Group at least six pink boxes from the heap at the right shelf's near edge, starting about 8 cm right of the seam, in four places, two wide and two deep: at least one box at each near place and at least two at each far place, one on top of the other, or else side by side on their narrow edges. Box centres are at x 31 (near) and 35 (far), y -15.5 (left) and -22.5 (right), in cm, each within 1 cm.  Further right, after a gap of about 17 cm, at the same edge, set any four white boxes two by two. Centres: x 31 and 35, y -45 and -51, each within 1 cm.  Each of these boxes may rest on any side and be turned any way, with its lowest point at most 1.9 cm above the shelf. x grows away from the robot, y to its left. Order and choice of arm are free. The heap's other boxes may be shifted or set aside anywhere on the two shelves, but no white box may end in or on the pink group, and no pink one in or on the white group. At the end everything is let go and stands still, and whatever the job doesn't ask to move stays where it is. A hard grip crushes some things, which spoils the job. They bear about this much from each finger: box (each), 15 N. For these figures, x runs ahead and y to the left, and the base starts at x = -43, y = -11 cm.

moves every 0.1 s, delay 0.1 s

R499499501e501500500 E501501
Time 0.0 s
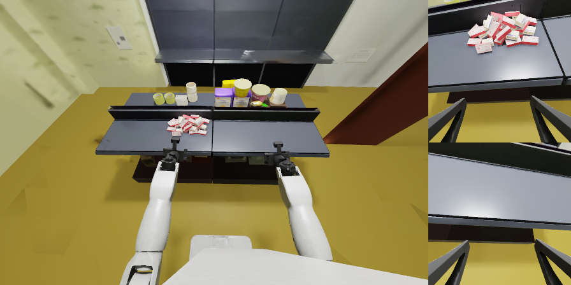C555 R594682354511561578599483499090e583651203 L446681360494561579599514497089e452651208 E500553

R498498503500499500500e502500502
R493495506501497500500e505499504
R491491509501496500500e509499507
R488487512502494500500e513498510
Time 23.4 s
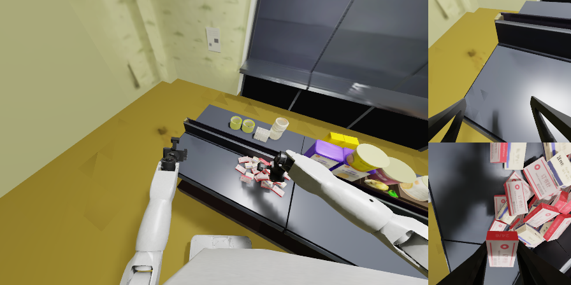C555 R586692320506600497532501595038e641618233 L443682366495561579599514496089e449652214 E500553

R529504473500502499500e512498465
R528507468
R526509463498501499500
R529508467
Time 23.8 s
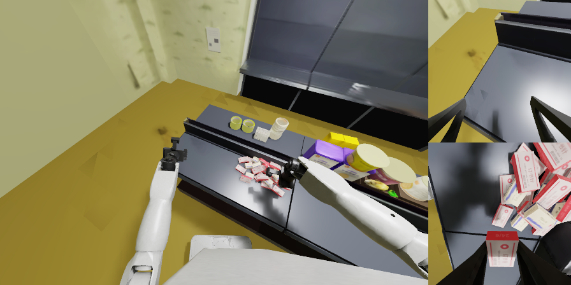C555 R595692311506600498535500594038e646616222 L443682366495561579599514496089e449652214 E500553

R530505473499502498500e510492468
R528503473e508493467
R527506469
R525510462498501500500
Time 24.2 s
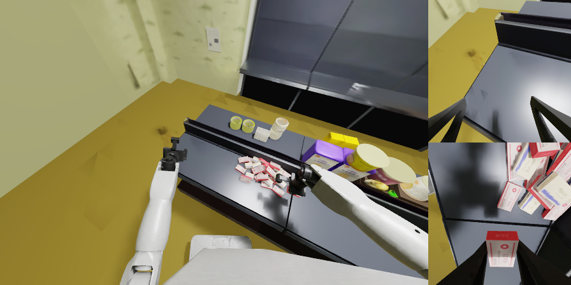C555 R606692303508600498538499593038e650612210 L443682366495561579599514496089e449652214 E500553

R529510465
R530508469499502498500e507488468
R527508470e504490468
R525509469
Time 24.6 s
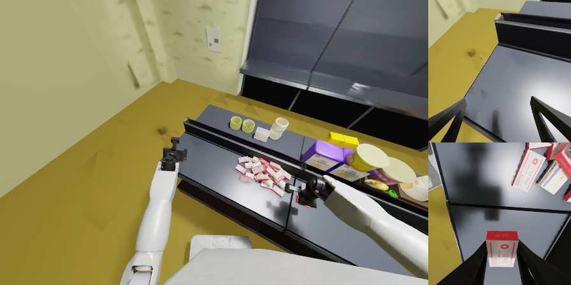C555 R616694291508600496540500592038e654607199 L443682366495561579599514496089e449652214 E500553

R524513464498501500500
R525513462498502500500
R529511466499502498500e502488469
R530511467e500489470
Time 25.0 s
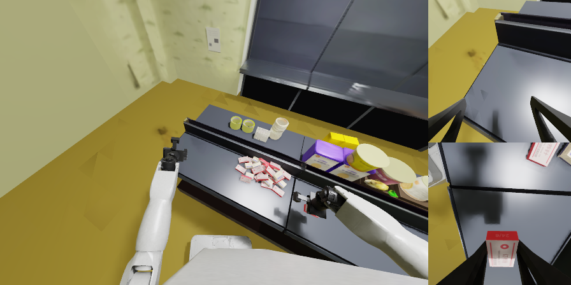C555 R624698280508600496542500591038e655602189 L443682366495561579599514496089e449652214 E500553

R527514467498501499500
R526517465
R525517467
R524516470499501500500e494496475
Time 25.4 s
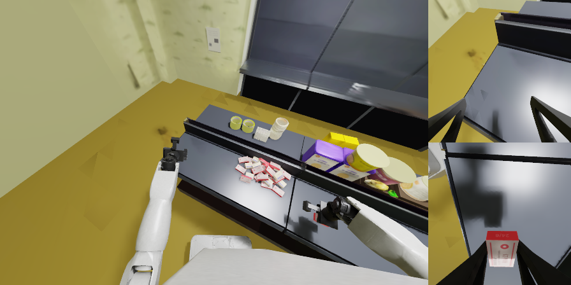C555 R635702270509599495543501591038e655598180 L443682366495561579599514496089e449652214 E500553

R522516472e493498476
R520517474
R512512480
R509513487
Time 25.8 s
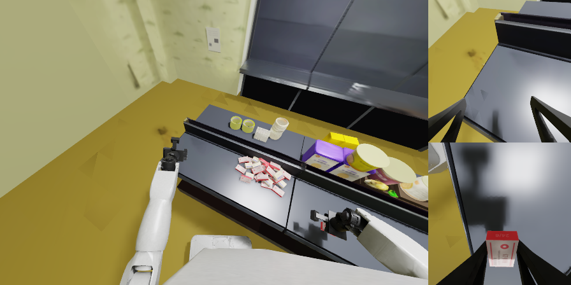C555 R642707260509599494543502590038e653597172 L443682366495561579599514496089e449652214 E500553

R507514494
R505512496
R503512497
R502511500e493510498
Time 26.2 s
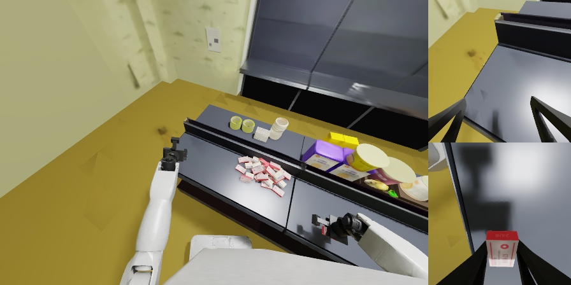C555 R645712257509599493544502590038e652598171 L443682366495561579599514496089e449652214 E500553

R501509502e493510499
R500508502
R500508501
R501507502
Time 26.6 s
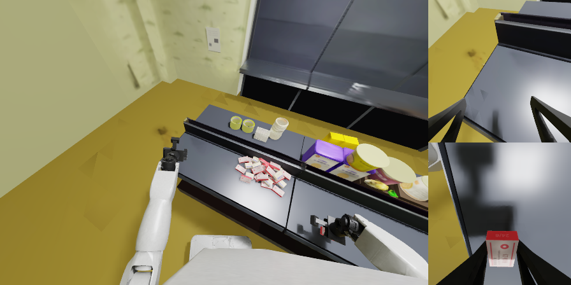C555 R645715257509599494544502590038e650601170 L443682366495561579599514496089e449652214 E500553

R501507502
R501506502
R501503502
hold
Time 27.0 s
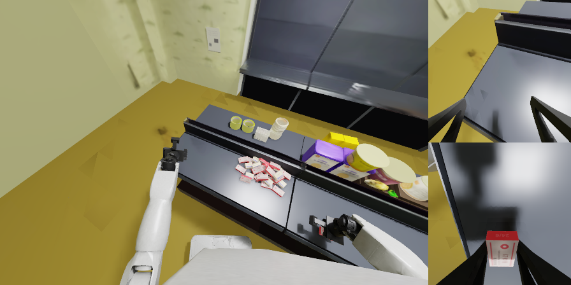C555 R645718257509599494544502590038e649602171 L443682366495561579599514496089e449652214 E500553

hold
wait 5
R502503500499501498500
R503506500498501495500
R502509501498501495500
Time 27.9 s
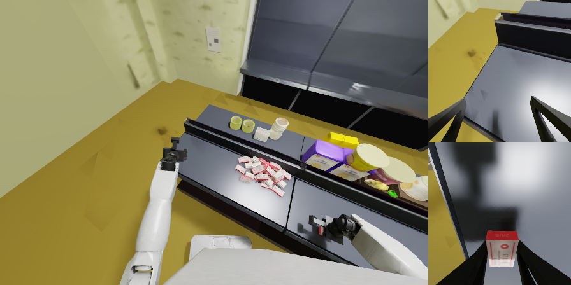C555 R645719257511599493544501590038e649603172 L443682366495561579599514496089e449652214 E500553

R501510503499500497500
R501508503
R501505502
R500502501500501500510
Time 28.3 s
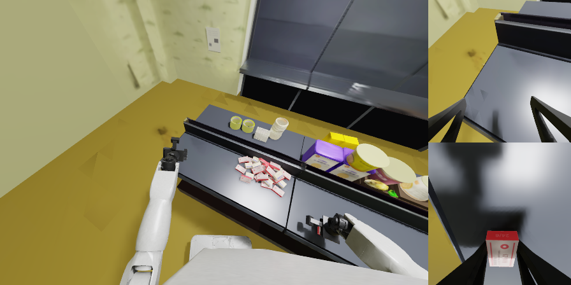C555 R646722257515599492544501590038e648606174 L443682366495561579599514496089e449652214 E500553

R500501500500500500510
R500500500500500500507
hold
hold
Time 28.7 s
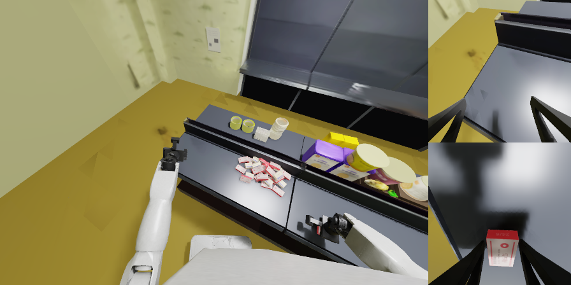C555 R646723258515599492544501590047e648606174 L443682366495561579599514496089e449652214 E500553

hold
R500497499
R500495499
R501489498
R501485499
R502477499
R501472499
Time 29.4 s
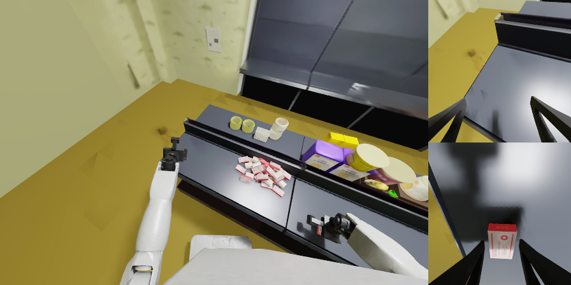C555 R646718258515599493544500590047e649604173 L443682366495561579599514496089e449652214 E500553

R500476498
R499484496
R499493496
R499498496e498501497
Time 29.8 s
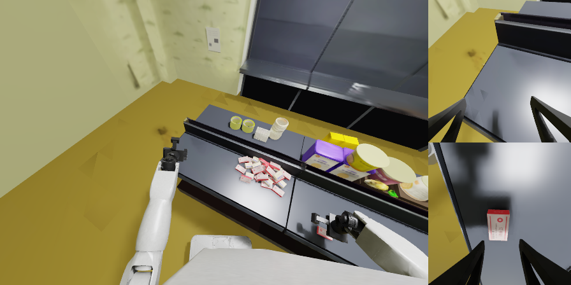C555 R646710258516599493544499590047e652599172 L443682366495561579599514496089e449652214 E500553

R499500498e497503497
hold
hold
hold
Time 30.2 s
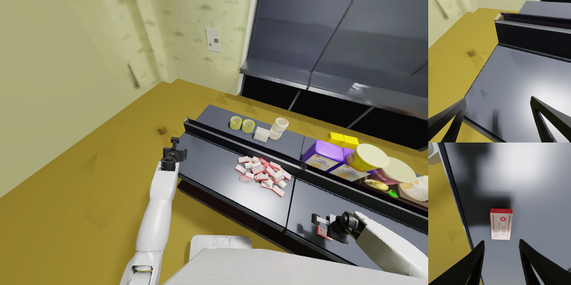C555 R646710257515598492544500590047e652599171 L443682366495561579599514496089e449652214 E500553

hold
R496498504
R493496508
R486492516501501501500
R480488522502501502500
R476486527503501502500
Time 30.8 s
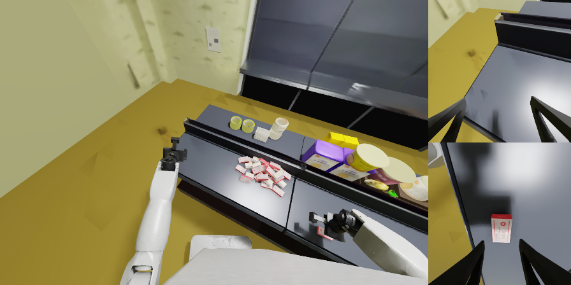C555 R642709260514599491545501589047e651600173 L443682366495561579599514496089e449652214 E500553

R474487527503501503500e492516509
R474488526502502503500e490519509
R472490527503502503500
R471491528503502503500
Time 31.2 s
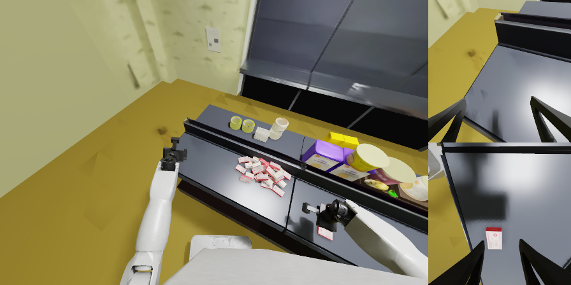C555 R632704270510599494547501589047e649605177 L443682366495561579599514496089e449652214 E500553

R472491528503502502500
R473492529503502502500
R472492529502502503500e484525515
R473493529502502503500e480527515
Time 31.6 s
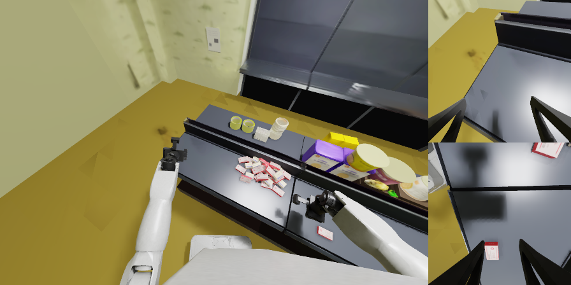C555 R622701279507600495548501588047e647612183 L443682366495561579599514496089e449652214 E500553

R471495530503502503500
R470496527502502503500
R473496528503502503500
R474496530503502503500e475526517
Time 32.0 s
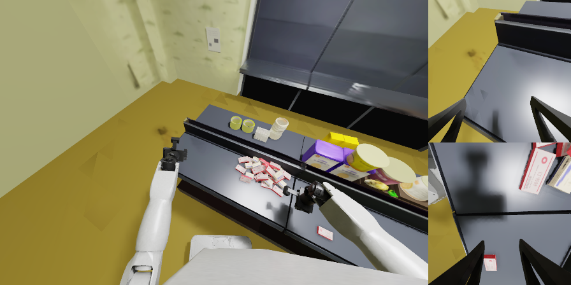C555 R610699289503600498550500587047e640621190 L443682366495561579599514496089e449652214 E500553

R473497529502502503500e471528516
R468499528502503504500
R467499527502502504500
R472498528503502503500
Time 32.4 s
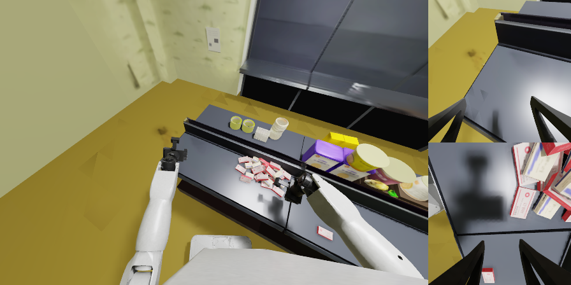C555 R599699299499600500552501585047e631630197 L443682366495561579599514496089e449652214 E500553

R474497529503502502500e468523518
R472497529502503503500e464524518
R465500528502503505500
R465500527502502504500
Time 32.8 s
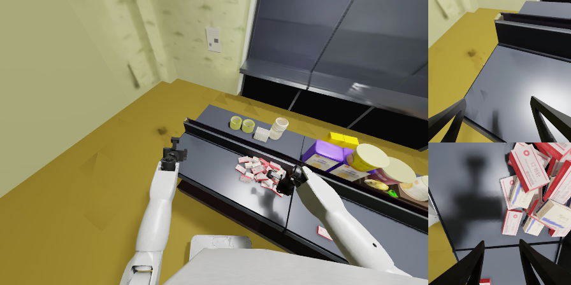C555 R590698310496600503555499584047e622637204 L443682366495561579599514496089e449652214 E500553

R471499527502502503500
R474499529502502502500e463517520
R473501529502502502500e457518518
R464503527502502504500e455517518
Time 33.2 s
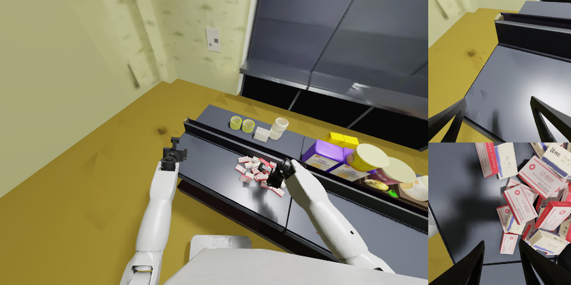C555 R581698320494600506557498582047e611642212 L443682366495561579599514496089e449652214 E500553

R461504525502501505500
R467503526502501504500
R472503527502502503500
R473504528502502502500e457508520
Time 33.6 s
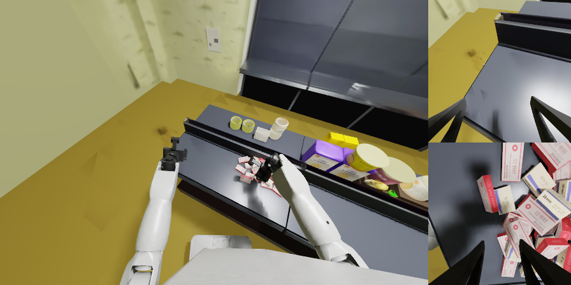C555 R567700329488599508558501582047e597647220 L443682366495561579599514496089e449652214 E500553

R471504527502501502500e452508519
R464508526501501503500e450506520
R462510525500501503500
R467509526
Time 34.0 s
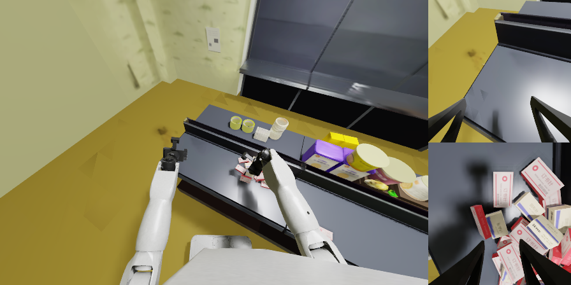C555 R558703340487599510560500580047e582649227 L443682366495561579599514496089e449652214 E500553

R475508524501500501500
R485505516e466499511
R488508512e465499507
R484513508500501502500
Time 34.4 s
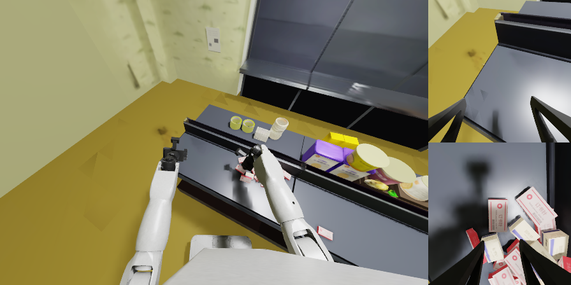C555 R552706349487598512560498580047e572649235 L443682366495561579599514496089e449652214 E500553

R481513505
R491510504
R498509504e486498503
R500508504e487499503
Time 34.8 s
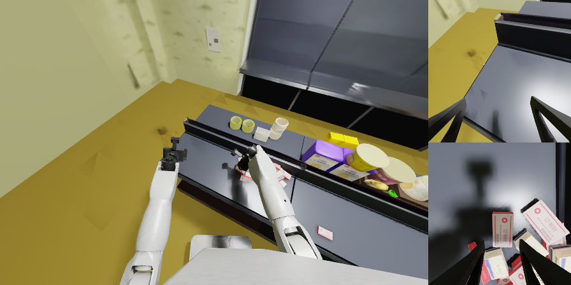C555 R546711350485598511560500580047e564649236 L443682366495561579599514496089e449652214 E500553

R496509502
R492507500
R496506502
R498507502
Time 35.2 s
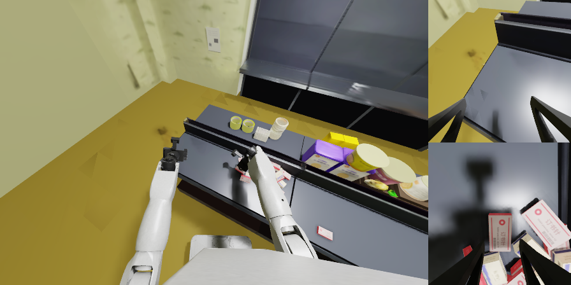C555 R546714350485598511560500580047e561648237 L443682366495561579599514496089e449652214 E500553

R498505502
R498502501
hold
hold
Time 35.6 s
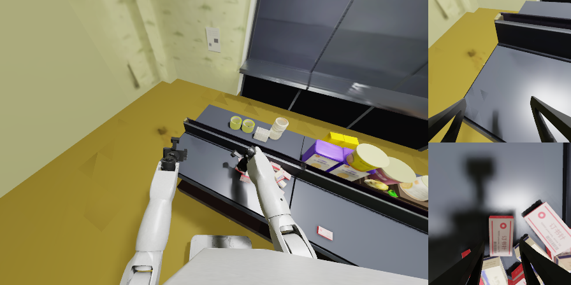C555 R546716351485598511560500580047e561648238 L443682366495561579599514496089e448652214 E500553

hold
hold
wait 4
R500502500497500496500
R499504499493500491500
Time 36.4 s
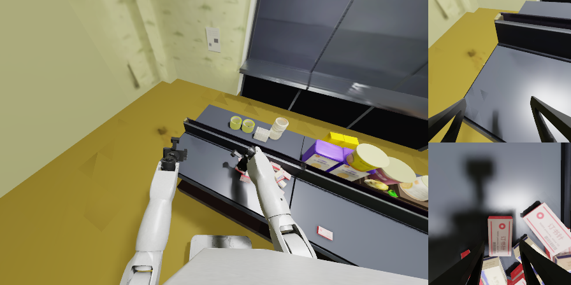C555 R546716351486598511560500580047e560648238 L443682366495561579599514496089e449652214 E500553

R497505500492500489500
R498504503493500490500
R501509503496500495500
R501512503e487497505
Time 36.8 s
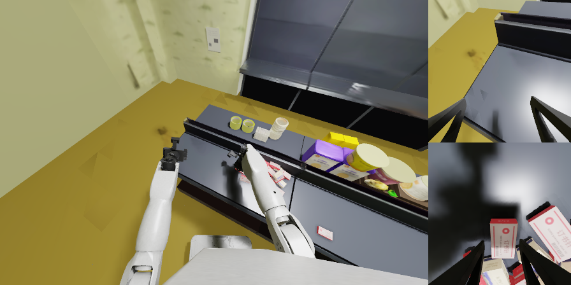C555 R544718351498600501560501580048e560646244 L443682366495561579599514496089e449652214 E500553

R502512501e486498500
R495511497
R493507496500499501495
R495507495499500501495
